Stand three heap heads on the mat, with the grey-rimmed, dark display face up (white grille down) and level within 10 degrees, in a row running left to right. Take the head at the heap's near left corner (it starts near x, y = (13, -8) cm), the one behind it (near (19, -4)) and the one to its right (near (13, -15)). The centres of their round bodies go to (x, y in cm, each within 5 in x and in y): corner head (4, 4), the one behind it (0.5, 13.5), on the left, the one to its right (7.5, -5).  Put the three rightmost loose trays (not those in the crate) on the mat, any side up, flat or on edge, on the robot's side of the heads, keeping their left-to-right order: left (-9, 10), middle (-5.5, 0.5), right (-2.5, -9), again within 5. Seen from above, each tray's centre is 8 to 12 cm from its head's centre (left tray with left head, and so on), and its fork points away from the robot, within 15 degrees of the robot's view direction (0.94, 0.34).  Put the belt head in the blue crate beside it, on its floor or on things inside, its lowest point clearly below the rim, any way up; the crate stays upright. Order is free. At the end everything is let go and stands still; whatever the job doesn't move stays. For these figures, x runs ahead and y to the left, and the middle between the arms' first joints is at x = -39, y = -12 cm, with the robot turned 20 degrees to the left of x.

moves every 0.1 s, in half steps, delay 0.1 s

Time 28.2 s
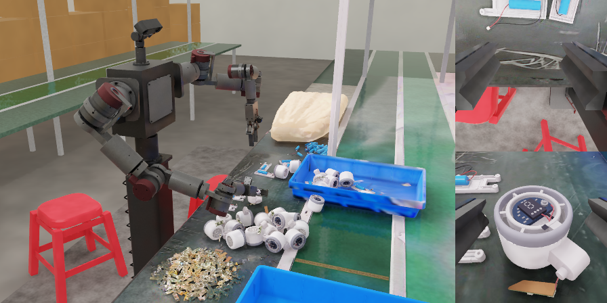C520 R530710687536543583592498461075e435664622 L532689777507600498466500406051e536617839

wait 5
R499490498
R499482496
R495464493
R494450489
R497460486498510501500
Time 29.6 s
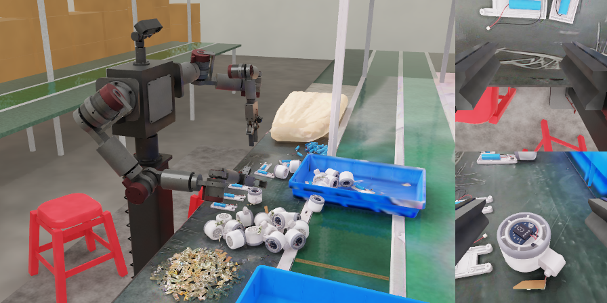C520 R530698682547545576585502447075e427669625 L532689777507600498466500406051e536617839

R499500481497538510461
R500502477496548512471
R499502473497554514490e430518543
R499502473497558514500e439510544
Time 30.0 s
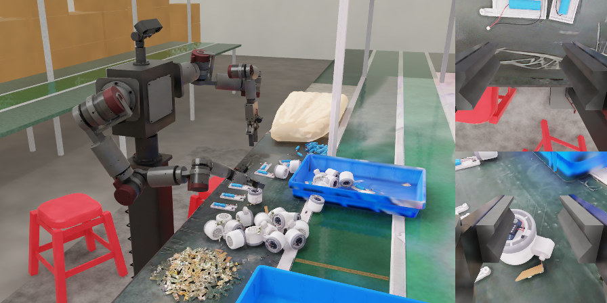C520 R531697677565550557562508422037e415673635 L532689777507600498466500406051e536617839

R501500468495560515500
R502496470495560515500
R502494471497560514500e489474579
R501494474497560516500e513476553
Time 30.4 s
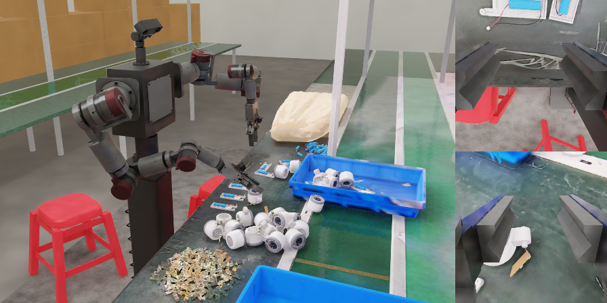C520 R532698669576560523519512403037e407672648 L532689777507600498466500406051e536617839

R503492469493560515500
R506488470492556514500
R508486469492552514500e595472491
R509486471493546511500e598464487
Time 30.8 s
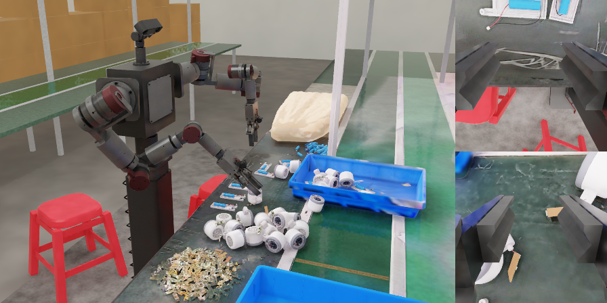C520 R531698662570570489473511404037e416667654 L532689777507600498466500406051e536617839

R512482470493540509500
R510488475495536508500
R508488480496532508500
R506492483496528508500
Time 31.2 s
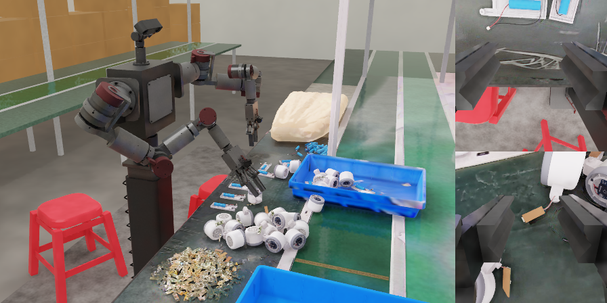C520 R532698656557575466445505417037e433658653 L532689777507600498466500406051e536617839

R506494483498526507500
R509496484498524505500
R508498486498522505500
R510504486497514503500
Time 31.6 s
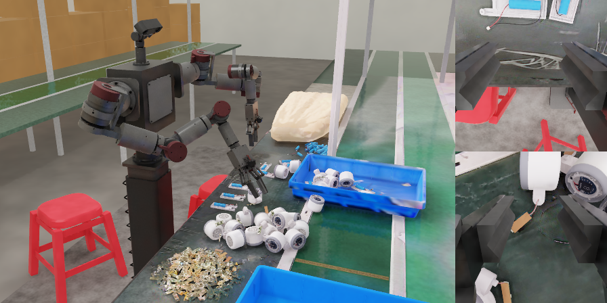C520 R533698653546577455429501430037e444648653 L532689777507600498466500406051e536617839

R510508488498508501500
R509520490
R507526491
R504518494
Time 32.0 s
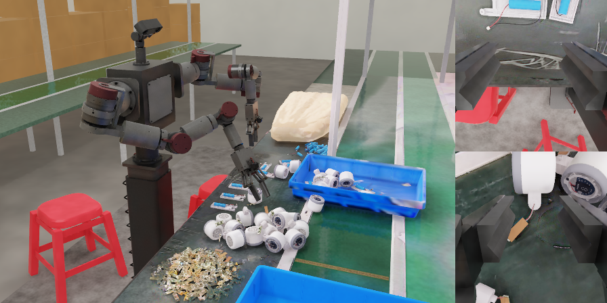C520 R535701650543577452425500433037e448643653 L532689777507600498466500406051e536617839

R499508498
hold
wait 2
R503512497
R508524493
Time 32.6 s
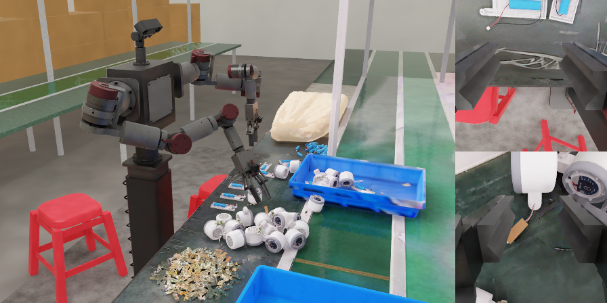C520 R535703650543577452425500433037e448644653 L532689777507600498466500406051e536617839

R513546484501498502500
R516560481
R517556477
R518544479
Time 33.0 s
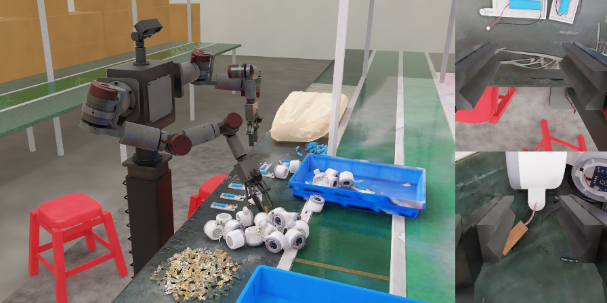C520 R538713647542577453426500433037e448644652 L532689777507600498466500406051e536617839

R514526486
R508514493
R505506496500500500464
R501502497500500500464
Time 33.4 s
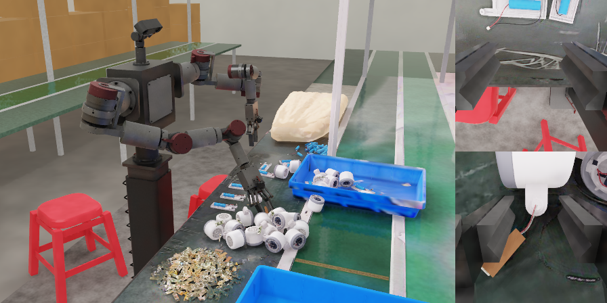C520 R540718644542578453426499433031e449643651 L532689777507600498466500406051e536617839

R500500500500500500476
R500500500500500500485
R500500500500500500485
R500500500500500500485
R502490506
R502482510501500497490
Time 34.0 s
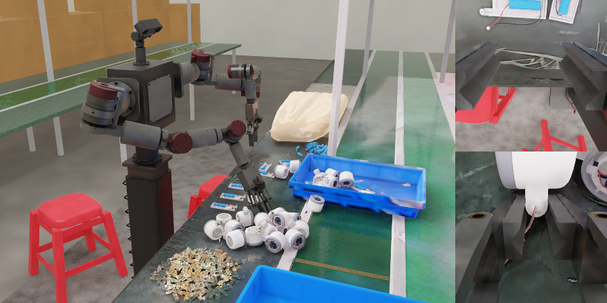C520 R540718644542577453426499433016e450643651 L532689777507600498466500406051e536617839

R506464521502500493490e497504503
R504454528502500493490
R505460524
R504472518500500496490
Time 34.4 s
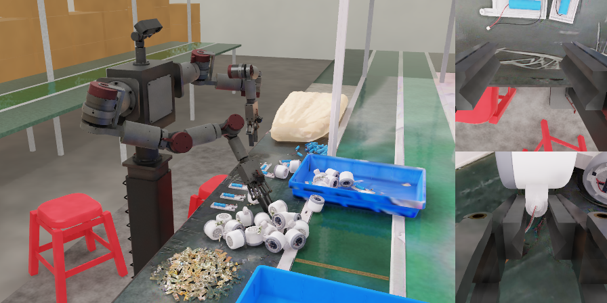C520 R541711648545576453426503433016e449642652 L532689777507600498466500406051e536617839

R503484509
R501496504
hold
hold
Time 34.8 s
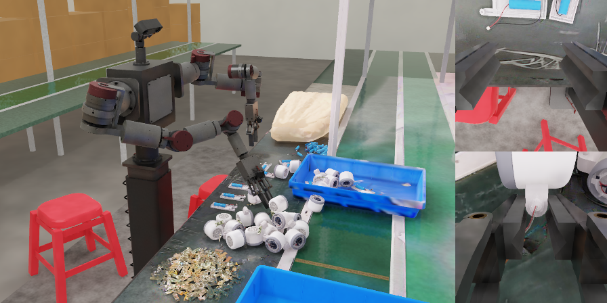C520 R541709650546576454426504433016e449642653 L532689777507600498466500406051e536617839

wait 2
R500498504502500499490
R499496509504500499490
R497494520509500495490
R497490531514500493490
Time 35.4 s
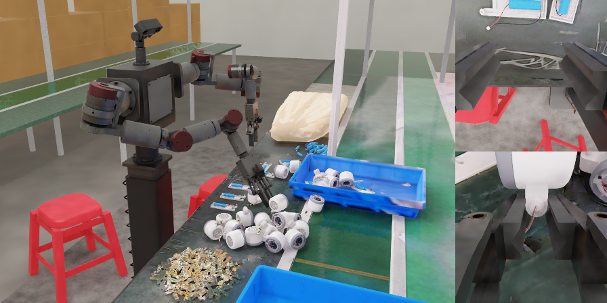C520 R542707652547576455426507433016e449643653 L532689777507600498466500406051e536617839

R495488544520500491490
R495484555525500487490
R493478569531498484490
R492476576532498484490
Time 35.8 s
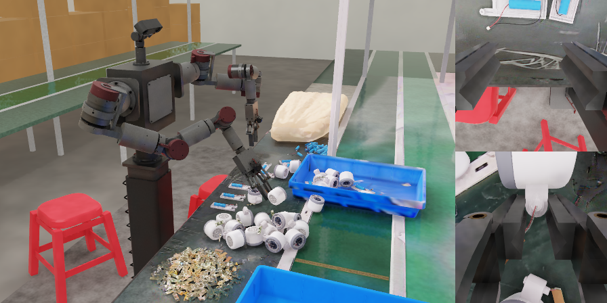C520 R541703662555577468428524435016e445649651 L532689777507600498466500406051e536617839

R492478593539500479490
R491480608546500475490e462548484
R487492622552498472490e454556474
R488502624553496470490
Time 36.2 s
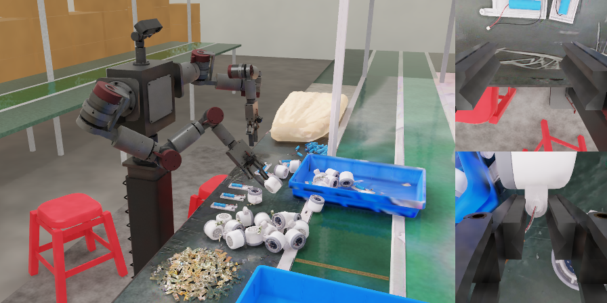C520 R540697683568573492435555448016e437657650 L532689777507600498466500406051e536617839

R486520624553498470490
R484534625554498472490e435550481
R485542610544498475490e454534481
R489544587533496479490
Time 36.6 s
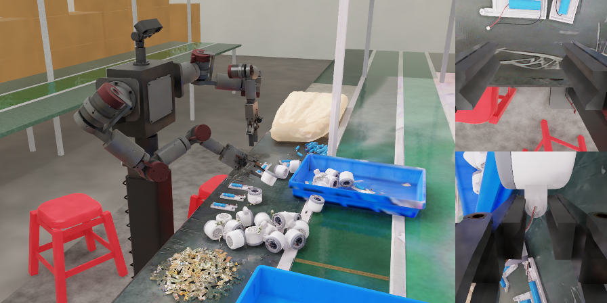C520 R539700709582554518451584477016e424668647 L532689777507600498466500406051e536617839

R492540554519496487490
R493538528509498495490
R497530510
R500524504e513500489
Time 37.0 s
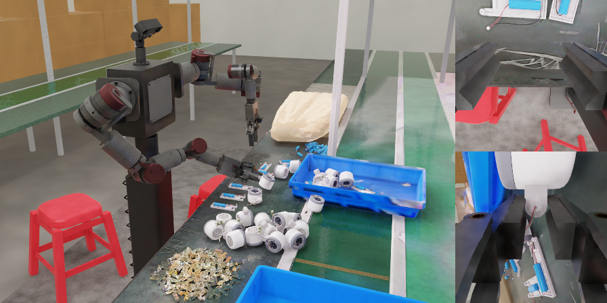C520 R538708719586544526458590488016e420670646 L532689777507600498466500406051e536617839

R498514501500500500517e517500483
R499502496497500499517
R488500496499500498514
R478500498
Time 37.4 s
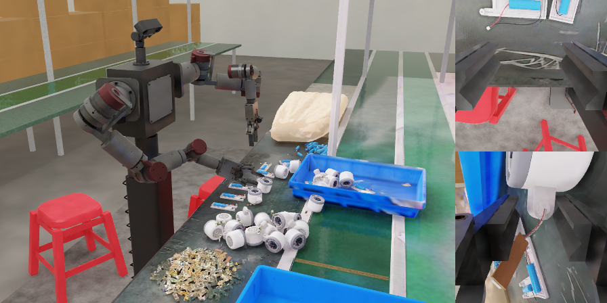C520 R537710719586544526458590488030e421671645 L532689777507600498466500406051e536617839

R467502497
R461502499e487512483
R465500502e496508482
R475496501
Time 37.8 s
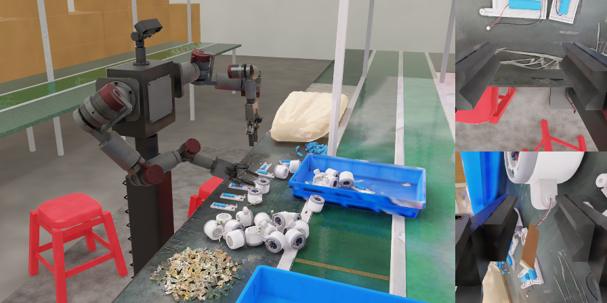C520 R530710719586543526458590488031e417673643 L532689777507600498466500406051e536617839

R487496500
R496500500
hold
hold
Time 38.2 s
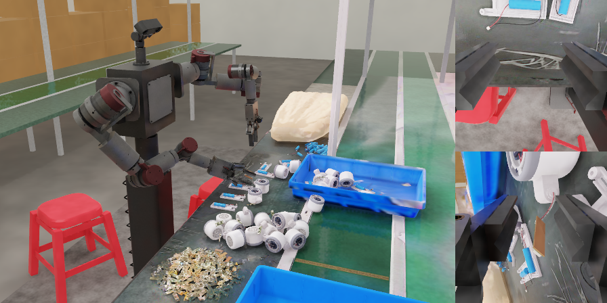C520 R528709719586543526458590488031e417673642 L532689777507600498466500406051e536617839

R497492499
R496484500
R492466496498498501500
R488450492496498501500
R488458473489490506500e537496456
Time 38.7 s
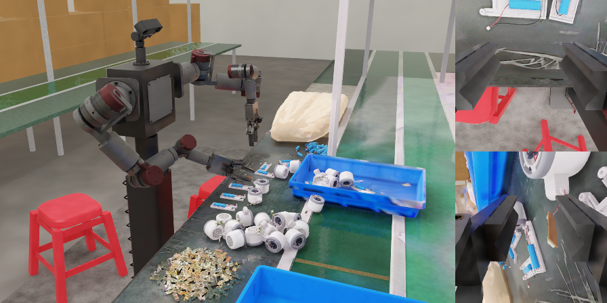C520 R526704719586544526458590486031e418673640 L532689777507600498466500406051e536617839

R489470459483482511500e557492434
R497482429469470516540
R497490412462462518540
R500492396459460522533
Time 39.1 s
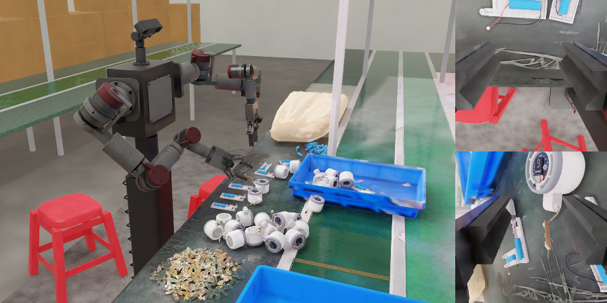C520 R523700710576557532455581462052e429670628 L532689777507600498466500406051e536617839

R497492394455458523515
R500488396455456523505
R500488396455456523500e563434464
R498486396454458521500e553438487
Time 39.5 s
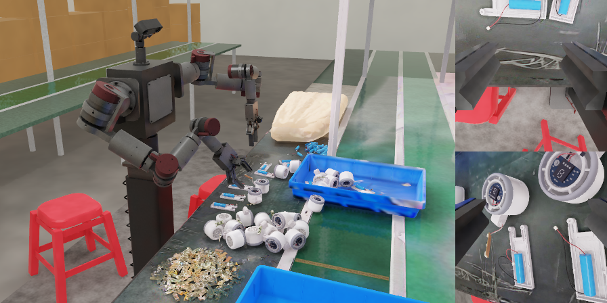C520 R521699688553579530464554424075e445657612 L532689777507600498466500406051e536617839

R491490401455458523500
R494488402455456523500
R497486399455456523500
R496488401455458523500e516480577
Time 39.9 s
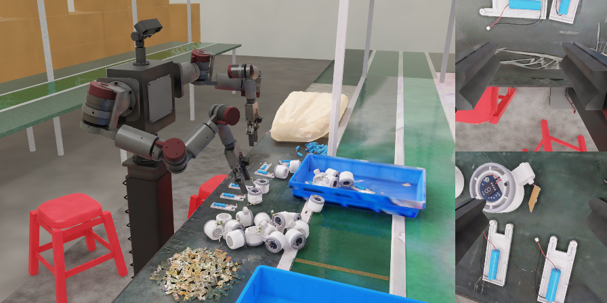C520 R520698667531594514488519402075e455645612 L532689777507600498466500406051e536617839

R486494409456460525500
R483498413456460525500
R485500412457460522500
R489514429466470519500
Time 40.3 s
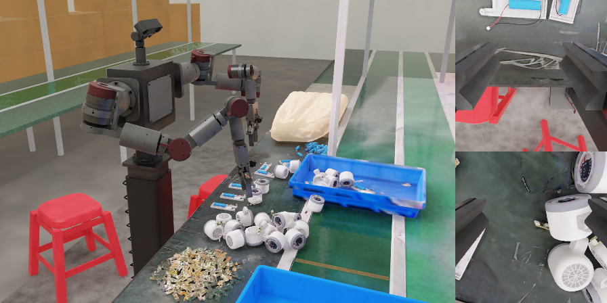C520 R518697645514598488521485403075e457641628 L532689777507600498466500406051e536617839

R493526445474478516500e497494531
R497530469487488511500
R500530487498498505500
R500518494
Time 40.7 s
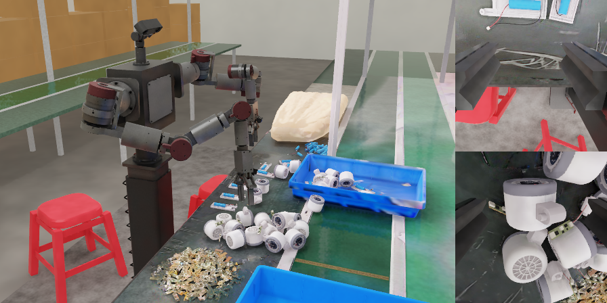C520 R517701636507597475536474410075e457639634 L532689777507600498466500406051e536617839

R499506498
hold
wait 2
R496510500
R490520497
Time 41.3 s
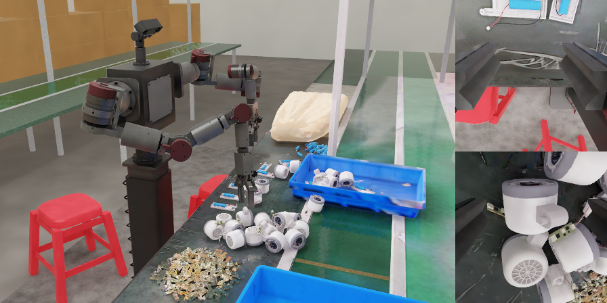C520 R517703635507597475536474410075e456640634 L532689777507600498466500406051e536617839

R489536493
R490548491503500501500
R494548489
R498546490
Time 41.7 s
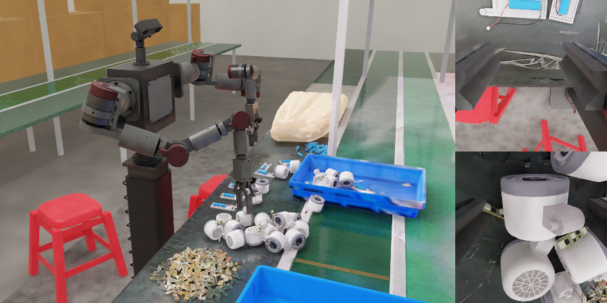C520 R516710634507597476536475410075e454645633 L532689777507600498466500406051e536617839

R501536491
R499530492
R500516496501500502460
R499504498499500503460
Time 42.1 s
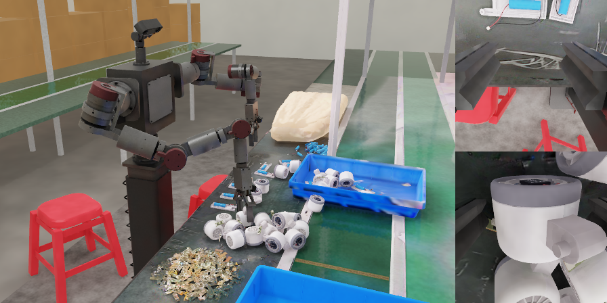C520 R516717632506597476536475410070e452647632 L532689777507600498466500406051e536617839

R500498500500500500470
R501500502499500498477
R500502500500500500477
R498500501500500500477
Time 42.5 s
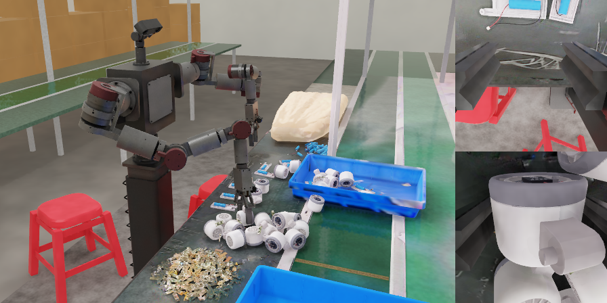C520 R516718632506597476536476410059e453647632 L532689777507600498466500406051e536617839

R502490506
R502482512
R504464522
R506452528
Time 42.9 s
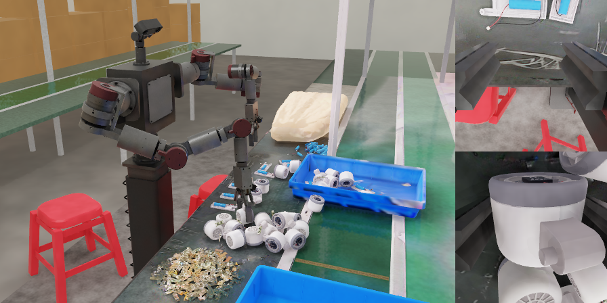C520 R516715634506597476536475410059e453646633 L532689777507600498466500406051e536617839

R507458525
R506470517
R503486508
R501494502
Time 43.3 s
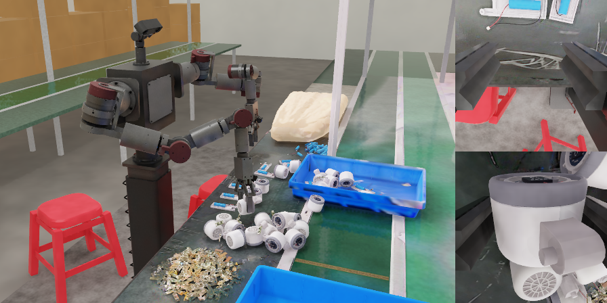C520 R517708638506597476536475410059e455641635 L532689777507600498466500406051e536617839

hold
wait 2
R501500502
R501500504501500497490
R502500506505500492490
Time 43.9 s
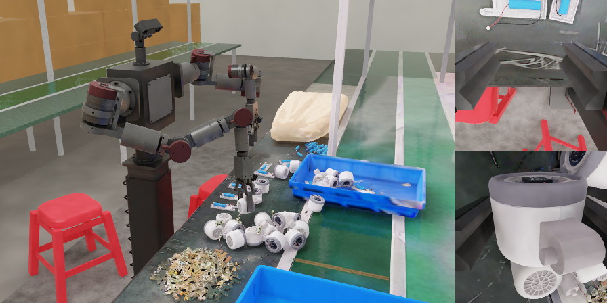C520 R517707638507597476536475410059e455642635 L532689777507600498466500406051e536617839

R503502508508500486490
R502506510509498484490
R500506513510498481490
R499506515512498481490
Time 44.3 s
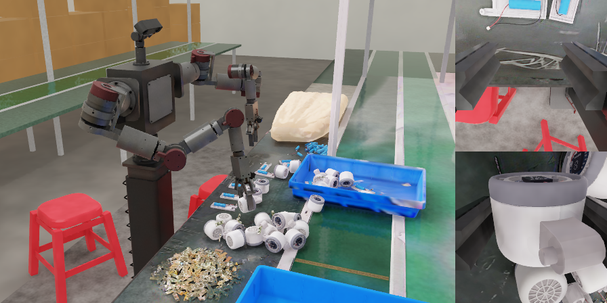C520 R518707640518597481534476409059e450649633 L532689777507600498466500406051e536617839

R499506515513498478490
R502506516514498474490
R502506518514498474490
R501506521517498470490
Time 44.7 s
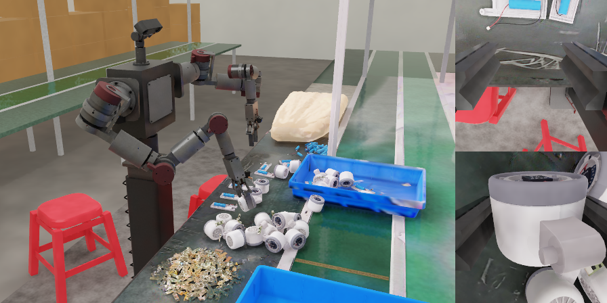C520 R519707644535593491532479408059e440661630 L532689777507600498466500406051e536617839

R502506523519496465490
R501508527522496460490
R501508532526496454490
R499510532527496452490e348552447
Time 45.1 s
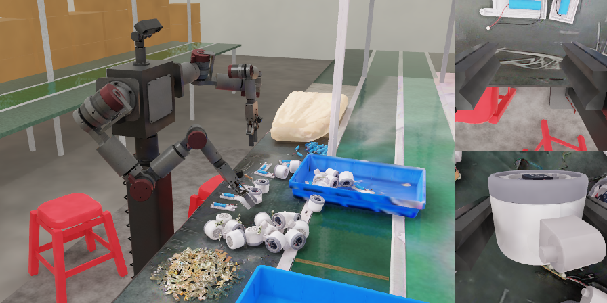C520 R522706650561579506530484406059e421673625 L532689777507600498466500406051e536617839

R496514529526496454490e348534441
R498512529525494452490
R498512529527496452490
R496514525523496458490
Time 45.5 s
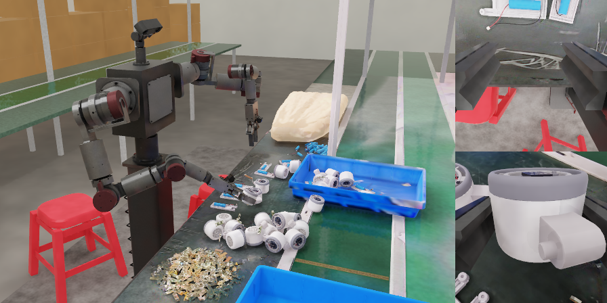C520 R524705658585548522529493404059e393679615 L532689777507600498466500406051e536617839

R498514522520496461490
R502512518517498466490
R503514514514498474490
R503516509508498482490
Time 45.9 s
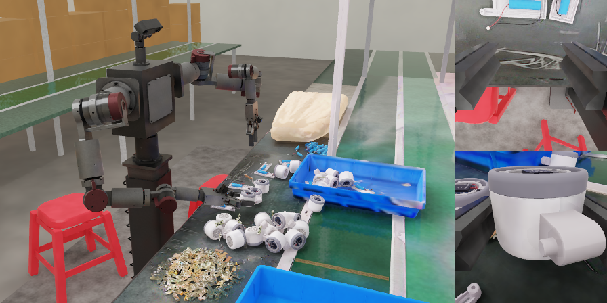C520 R524708663593521529530499405059e385679606 L532689777507600498466500406051e536617839

R502522506505498490490
R503522501
R503520501
R502510499500500500518
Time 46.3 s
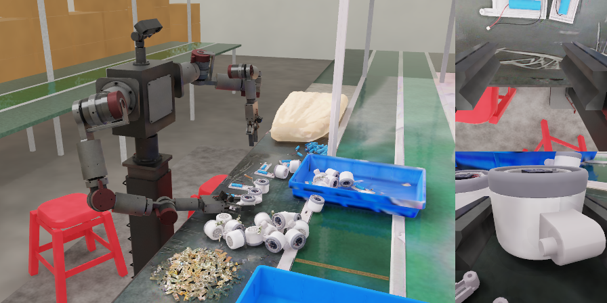C520 R524712664594514531531501405059e388679605 L532689777507600498466500406051e536617839

R500502500500500500518
R501498502500500500515
hold
hold
